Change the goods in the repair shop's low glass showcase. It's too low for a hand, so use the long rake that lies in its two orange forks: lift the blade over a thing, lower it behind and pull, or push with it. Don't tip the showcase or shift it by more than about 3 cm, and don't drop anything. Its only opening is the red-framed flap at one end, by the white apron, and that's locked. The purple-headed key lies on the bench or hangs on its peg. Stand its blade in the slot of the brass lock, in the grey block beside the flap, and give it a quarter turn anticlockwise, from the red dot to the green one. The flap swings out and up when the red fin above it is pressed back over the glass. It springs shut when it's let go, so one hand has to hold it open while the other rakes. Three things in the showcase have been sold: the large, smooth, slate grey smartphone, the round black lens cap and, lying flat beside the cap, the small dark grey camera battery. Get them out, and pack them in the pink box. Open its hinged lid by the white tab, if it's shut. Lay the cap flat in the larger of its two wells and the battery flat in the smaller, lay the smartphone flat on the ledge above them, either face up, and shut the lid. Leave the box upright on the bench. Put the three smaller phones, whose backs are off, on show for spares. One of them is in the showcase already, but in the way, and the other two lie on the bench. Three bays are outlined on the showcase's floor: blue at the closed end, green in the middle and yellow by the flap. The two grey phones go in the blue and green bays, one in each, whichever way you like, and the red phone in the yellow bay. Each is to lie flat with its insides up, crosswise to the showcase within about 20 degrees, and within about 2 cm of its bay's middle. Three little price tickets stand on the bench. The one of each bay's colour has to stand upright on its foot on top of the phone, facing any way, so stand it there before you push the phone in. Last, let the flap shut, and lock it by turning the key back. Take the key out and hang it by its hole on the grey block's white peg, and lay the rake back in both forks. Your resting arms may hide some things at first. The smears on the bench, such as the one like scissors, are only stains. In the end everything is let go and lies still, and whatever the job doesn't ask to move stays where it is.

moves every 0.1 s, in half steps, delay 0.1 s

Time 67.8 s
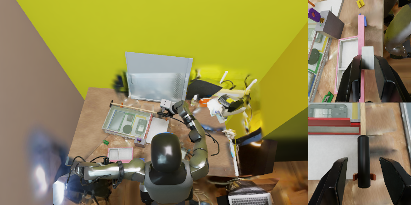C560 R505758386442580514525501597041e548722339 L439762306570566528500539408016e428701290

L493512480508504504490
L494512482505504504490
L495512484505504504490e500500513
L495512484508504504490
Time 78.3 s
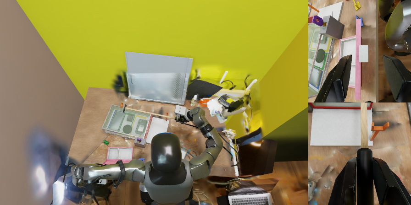C560 R525752372442581514525501597018e569725328 L435758299569565532497548412042e429698288

R520490487
R525492486500502500490
R531492484
R530490483e529482478
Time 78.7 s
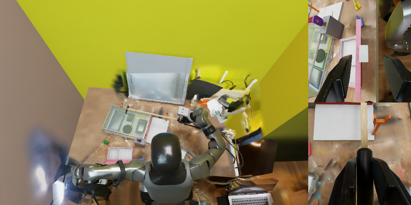C560 R529751369443581514526501597018e572724325 L435758299569565532497548412042e429698288

R531488482500502500490e530480477
R528488481
R526492481498500501490
R522492489
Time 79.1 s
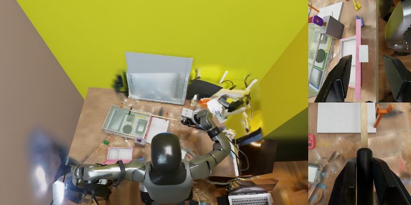C560 R534750366444582514526502596018e577722322 L435758299569565532497548412042e429698288

R522490489500502500490 L503492500
R526490485 L503486500
R532490483500502497490 L504482502
R531490482 L505480504
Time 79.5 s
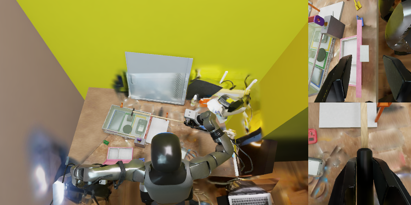C560 R538749364445582514527502596018e579721319 L435757299568565533497547412042e429697287

R530488483 L505480504
R530488483e521476472 L505480504499500498500e505484504
R531486484502502499490e520472473 L505480504e505484506
R522490489 L504484509
